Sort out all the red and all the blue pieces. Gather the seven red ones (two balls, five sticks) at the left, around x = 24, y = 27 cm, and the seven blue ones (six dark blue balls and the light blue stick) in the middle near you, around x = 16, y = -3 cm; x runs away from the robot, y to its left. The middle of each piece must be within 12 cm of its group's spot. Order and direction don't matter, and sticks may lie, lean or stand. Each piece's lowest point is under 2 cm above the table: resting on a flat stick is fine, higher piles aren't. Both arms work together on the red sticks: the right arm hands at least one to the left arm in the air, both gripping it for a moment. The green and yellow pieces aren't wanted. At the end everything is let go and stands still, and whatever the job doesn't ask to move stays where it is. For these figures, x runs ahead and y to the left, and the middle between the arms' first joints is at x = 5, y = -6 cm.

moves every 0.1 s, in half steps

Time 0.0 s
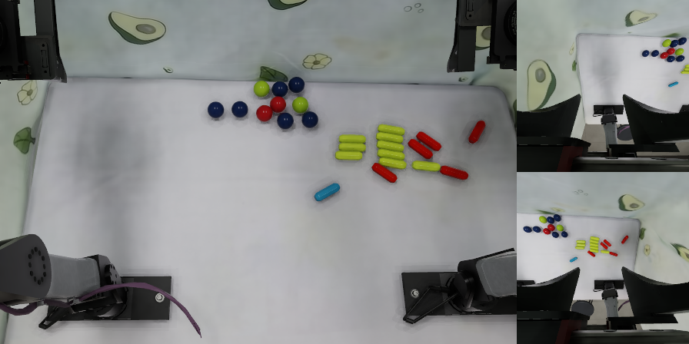C570 R577629333500587550600499502087 L425631331501588547600498500087

R502506498498496500500
R505512497498490500500
R513546487491468498500
R524570480489446498500
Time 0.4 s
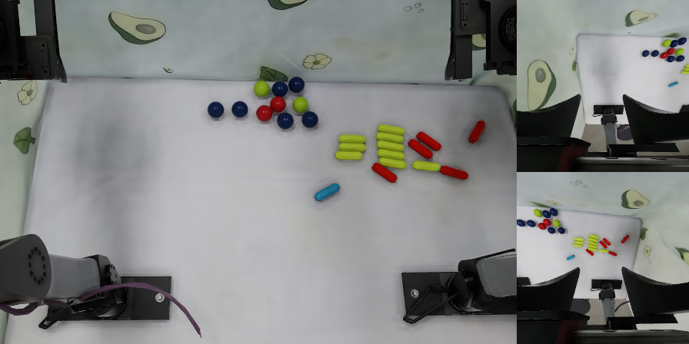C570 R578636332497589545600498509087 L425631331501588547600498500087

R535598465485422495460
R538612461482402494460
R538628459482390492461
R537634463483382489483
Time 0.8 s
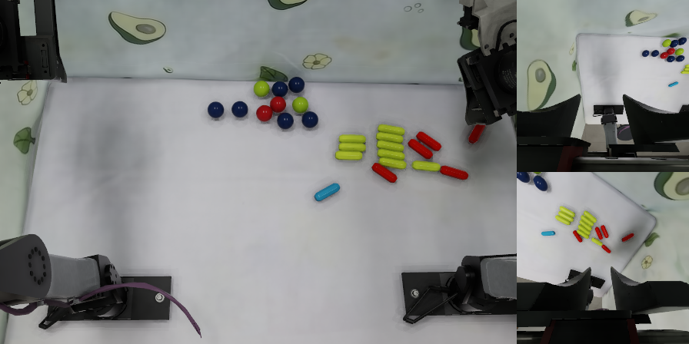C570 R586658326485595526587500549036 L425631331501588547600498500087

R537640465489380488491
R538640469493380485500
R536622476497396486500
R533602482499410486500
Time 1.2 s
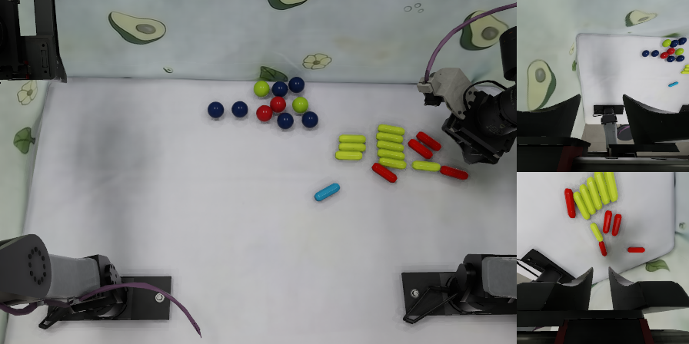C570 R592681319482598509550501587032 L425631331501588547600498500087

R523574493500440492500
R516558496501462494500
R511540502501480496500
R508530500499490496500
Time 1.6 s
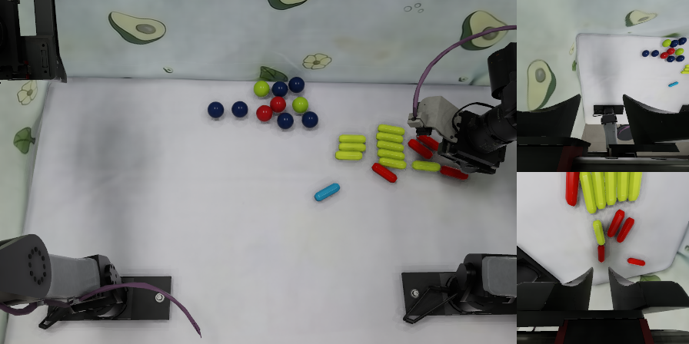C570 R593690319483598506531500595032 L425631331501588547600498500087

R506518501
R506512499
R504506499
R504506499
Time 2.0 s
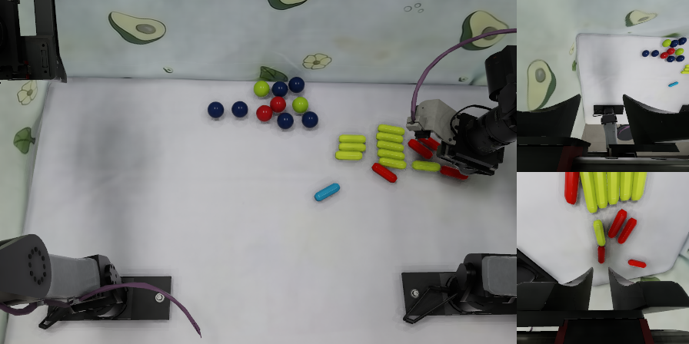C570 R594692318483598505530500596032 L425631331501588547600498500087

R504504501
R504504501
R504504501
R502504500
hold
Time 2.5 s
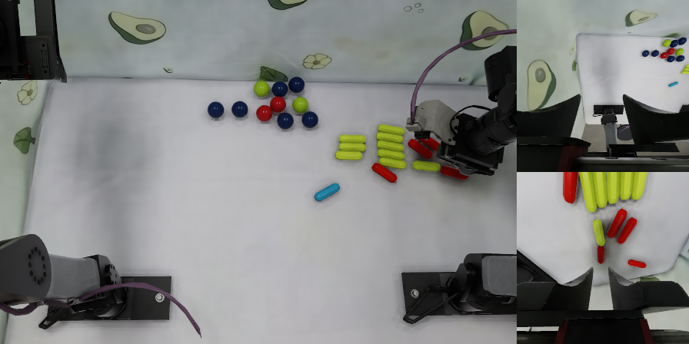C570 R594692318484599505529500596032 L425631331501588547600498500087

hold
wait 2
R502510500500502500500 L504502499
R502520500500504502500 L508502498502502500500
R502546498498506500500 L530510495506510501500
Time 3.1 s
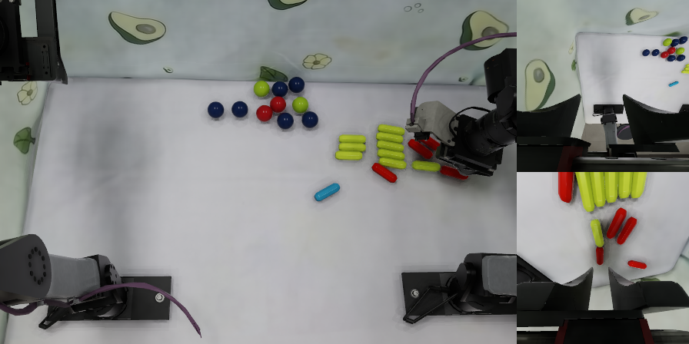C570 R595695319484598506530499595032 L425633331502589546600498500087

R501566496498506500500 L554514492512518499500
R498558492496506501500 L588516480522530497483
R499540488494504501500 L607518474528534496483
R499516496498504500468 L624522466529538493490
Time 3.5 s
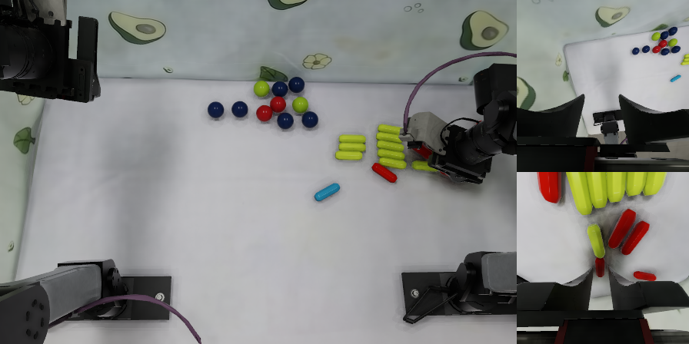C570 R595704319484599505531500595024 L440638330511583555598500480070

R500506498498504502468 L627530465526538490500
R498502498500502502484 L626536468524538488500
R498502498500500502484 L624540468524536486500
R498500498500500500484 L622542468521536485500
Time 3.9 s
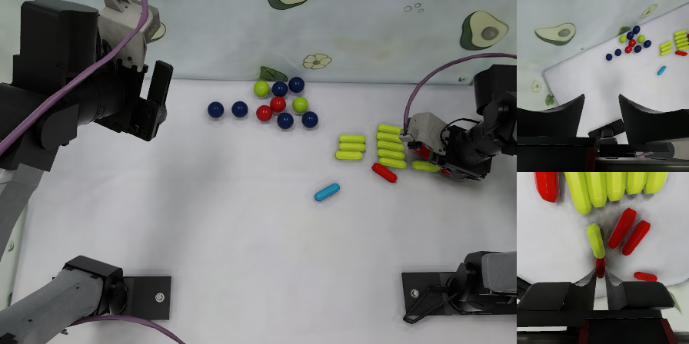C570 R595704319484599505531500595017 L460644326529574561590500457070

L620542467521536483500
R498466509504500501490 L618544467518536482500
R498432519510500500490 L620544467518536482500
R486396522509506502490 L620546467516536482500
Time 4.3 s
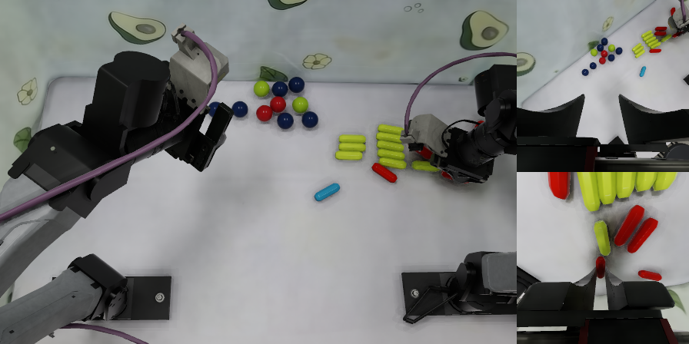C570 R595701316484599502532504595017 L485653322554560560574500433070

R475370534511510504490 L618548467516538480500
R432394528489530515490 L615552466514538480500
R391426518466546524490 L619560465510542481500
R353450513449564538490 L621566463509544484500
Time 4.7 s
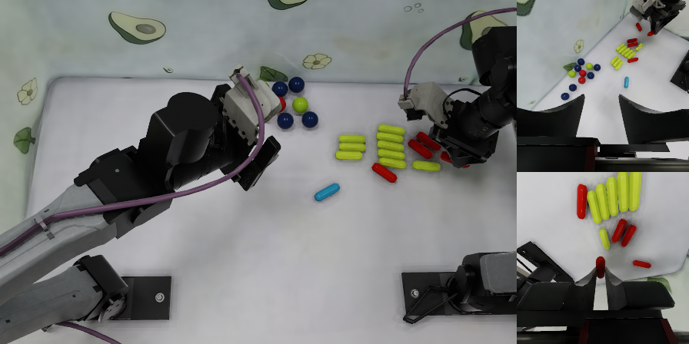C570 R585686318478597492542517589017 L506660319573544553559501419070

R331456505441576546490 L620566461507546484500
R318454500443584556490 L602560461505544487500
R308454496443588564490 L586552462504540489500
R310454494446586570490 L563538469502530491500
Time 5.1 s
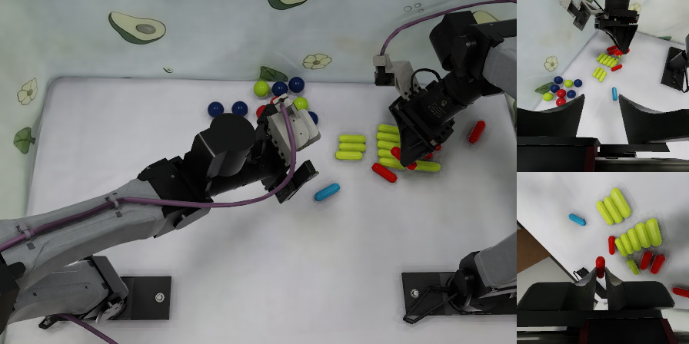C570 R561684319449584482563550560017 L523670315585534540542501409070

R313452489445580574490 L548526477501522496500
R351454474447564565490 L538518487500514498500
R386446468453548554490 L538512494500510498500
R431442477467530536490 L532498497499508496500
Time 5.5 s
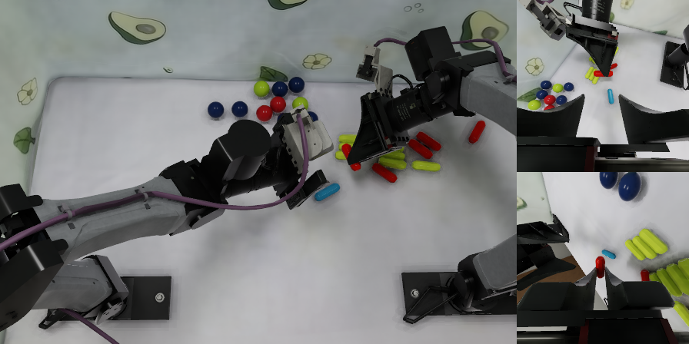C570 R540684319423563489559576529017 L528676314587536534537500407070

R459446481477516524490 L526484498501506494500
R477458487487506513490 L523470501504504491500
R482468492496502509490 L523466501504504491500
R484472493502500508490 L521468501502504491500
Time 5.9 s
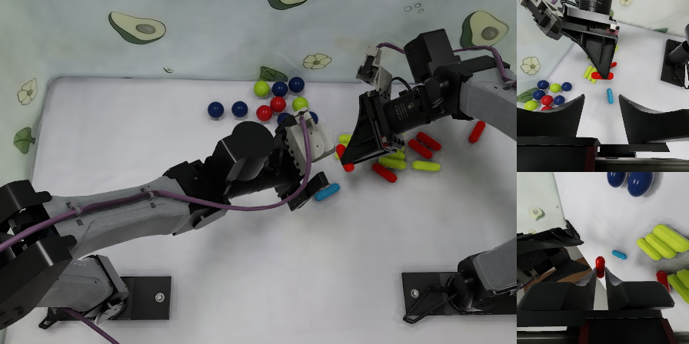C570 R537681318420559489556581518017 L528677314587536534536500407070

R487472495504498507490 L521470501503504493500
R491476496504498507490 L516476498503504493500
R495486497 L510488498
R498494498 L503496497
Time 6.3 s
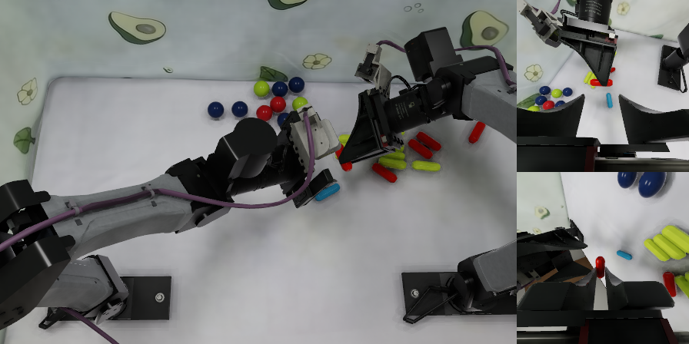C570 R536678317418556489554582519017 L531674314588533533535500406070

hold
hold
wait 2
L508500506
L515502513498500498500
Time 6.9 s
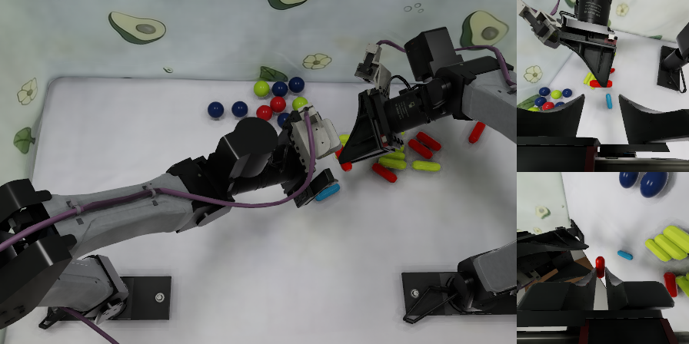C570 R536678317418556489553582520017 L532673314589532533534500406070

L533510517496500499500
L548516520494502499500
L539518518
L527514512496498501500
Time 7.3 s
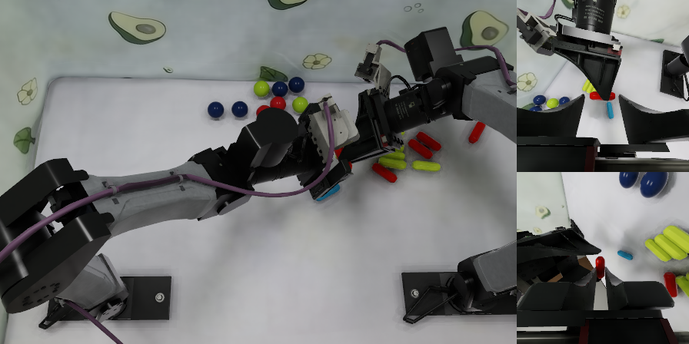C570 R536678317418556489553582520017 L538675318589533531534498406070

L511508504
L505502503
L500502502500498500460
L498502502500500502460
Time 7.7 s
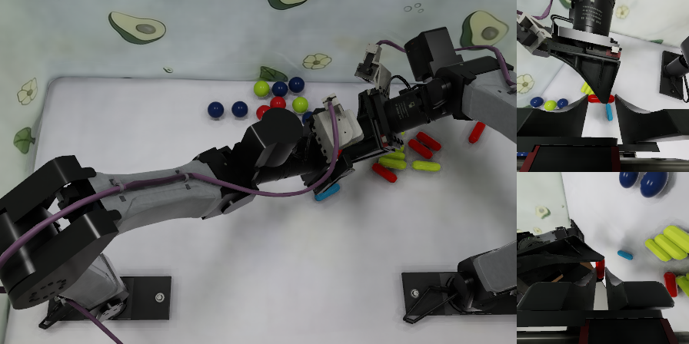C570 R536678317418556489553582520017 L540676317589533531533498406053

L498502502500500502460
L500502502500500500460
L500502502500500500460
L500502502500500502460
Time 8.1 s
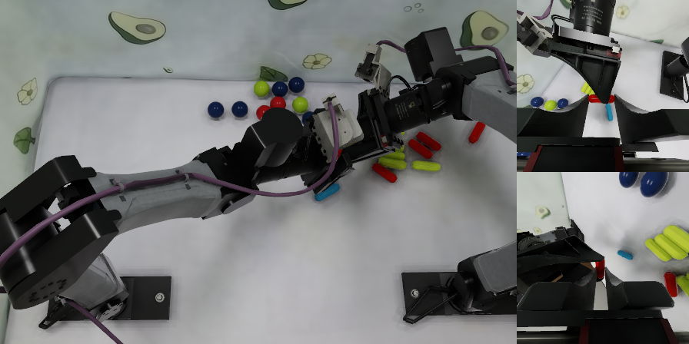C570 R536678317418556489553582519017 L540676317589533531533498406051

hold
hold
hold
hold
R500498502500500500521
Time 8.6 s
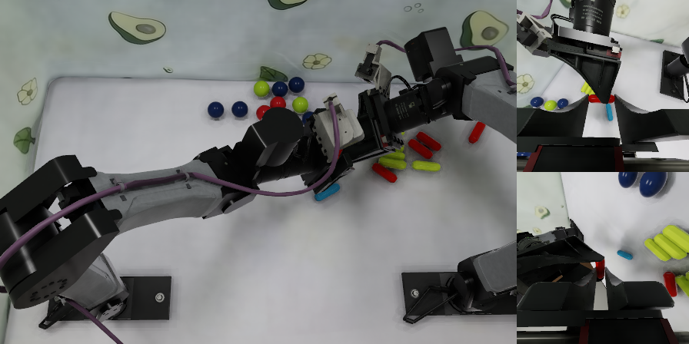C570 R536678317418556489554582519018 L540676318589533531533498406051

R500498502500500500521
R500496502500500500518
R501496504 L496504499
R517480513504500501500 L479500490
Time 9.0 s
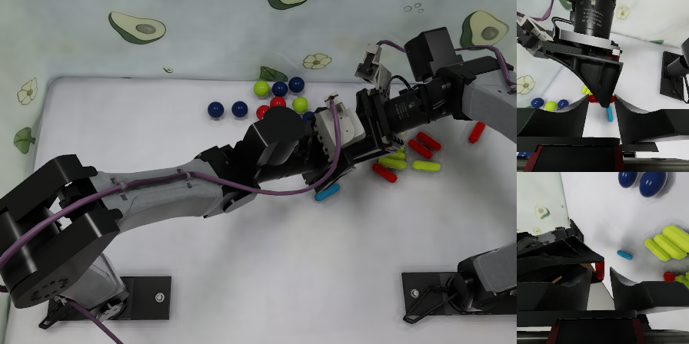C570 R536678316418556488554582519037 L540675318589533531533498406051

R534464523506502501500 L461498482
R539460528510500500500 L439494477499496504490
R541462528514498497500 L422488474499494506490
R517484511514492482500 L405488487496480517490
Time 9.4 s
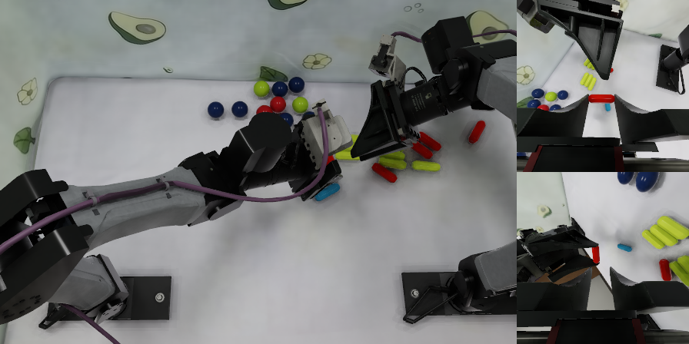C570 R541673318419558488555581519037 L533675313587538530534497406051

R495504503518488469500 L385496501493466530490
R483522496519486449529 L357502510485452542490
R477530491520486432529 L338502516480440548490
R480540494521490421516 L331496522475434545490
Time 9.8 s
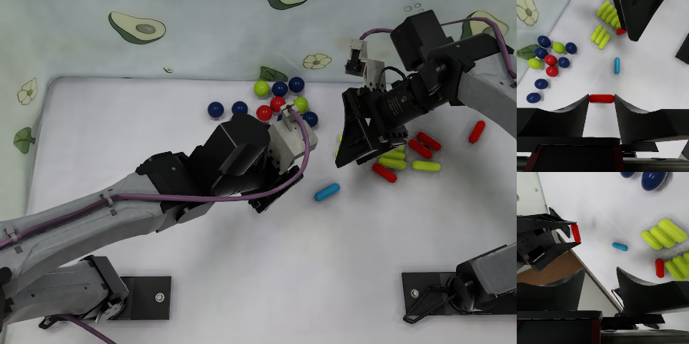C570 R536675314436575485568564535065 L507680310563569537553497415051

R487546499524496415500 L333490525474430541490
R490554502523500413500 L330506520466430540490
R494562508525504412500 L330522510458432542490
R501562512523506421500 L333528503453434535490
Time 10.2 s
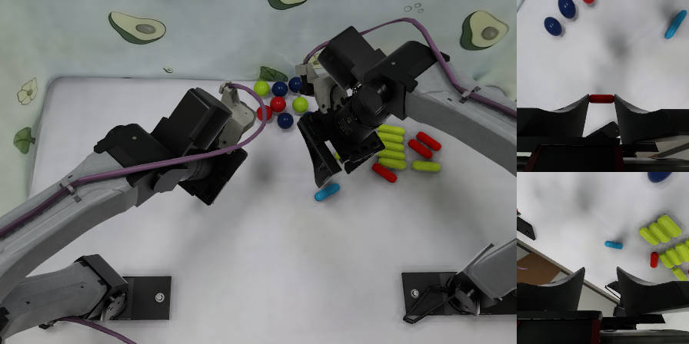C570 R531681310471595491582530549065 L477683310525591532580499440051

R504554516523508431500 L338534500448438532490
R513550520519510449500 L352542497448444524490
R518552516514510462500 L368546495451452519490
R520552516508510474500 L411560497468470511490
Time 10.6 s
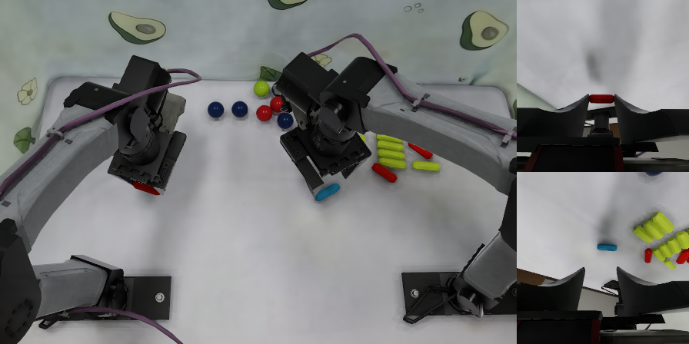C570 R531687310492600498586508550065 L451691310502600507596500471051

R517554513506510480500 L447572502482486504490
R519548504500508484500 L477572499492496502490
R518540500498506484500 L483572477488500503490
R516530500499504486500 L489550472490500502490
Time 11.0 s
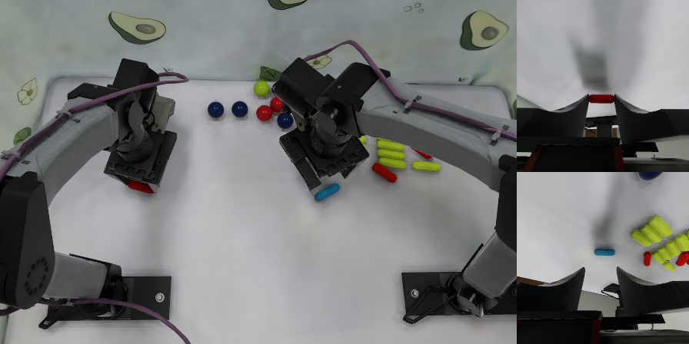C570 R531690311494600500587506549065 L448700313501600504597500474051

R515528501499504488500 L490530474492500502490
R515526501499504488500 L491518477494498501490
R515526501499504488500 L491516479
R512520499498504490500 L491514479494498501490
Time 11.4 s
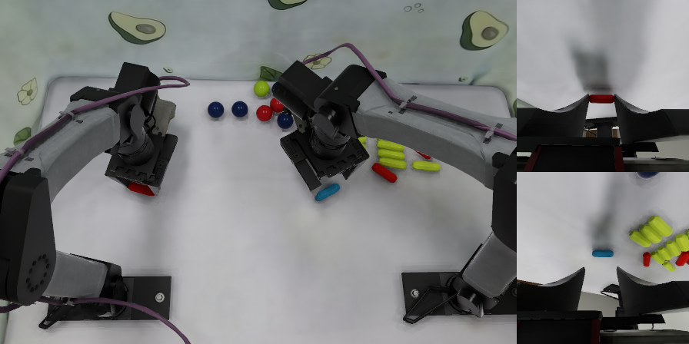C570 R532692311496600500587504548065 L448702313501600504597500474051

R508512500498504492500 L491514477494498501490
R504506501 L494510483
L496506491
hold
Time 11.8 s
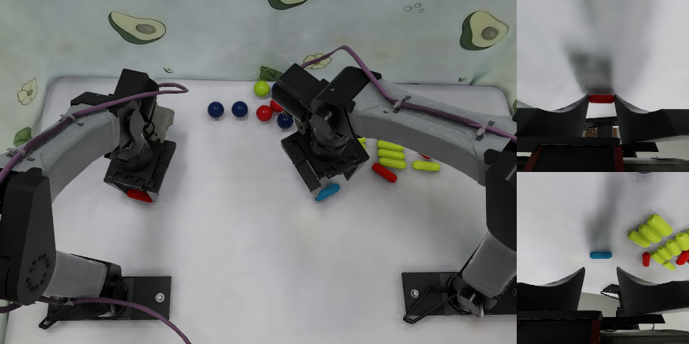C570 R533694311499600500588501547065 L447703310500600501597500475051

hold
hold
hold
R500508500500498500500 L500498502500500500520
R498516500500496500500 L500496502500500500520
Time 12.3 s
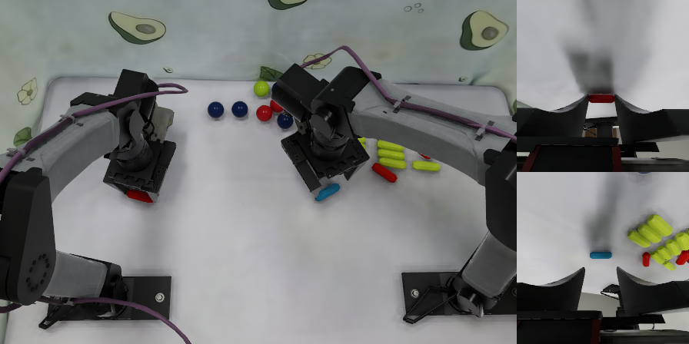C570 R533694311499600500588501547065 L447704310500600501597500475061

R500542500500494500500 L501494504502500500517
R500566500500492500500 L501494504
R505562495498494498500 L503464512506500499500
R506544492497494497500 L505432521512500497500
